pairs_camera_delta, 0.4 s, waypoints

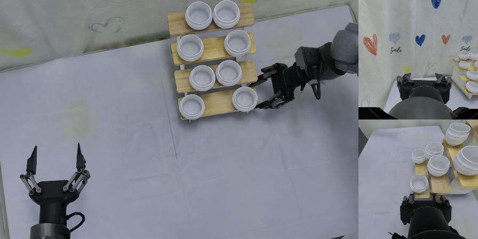R 184 -56 1227, -56 30 77, -16 -95 25, 55. L -250 57 1016, -6 -87 49, 100 -7 0, 88. Camera 1227, 0 -25 -97

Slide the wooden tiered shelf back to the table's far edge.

R: position x=+4 y=-14 z=+2 rotation rx=+0.2 ry=-1.1 rz=-2.6 grip=-41 | L: position x=+0 y=+0 z=+0 rotation rx=+0.0 ry=+0.0 rz=-0.1 grip=+1
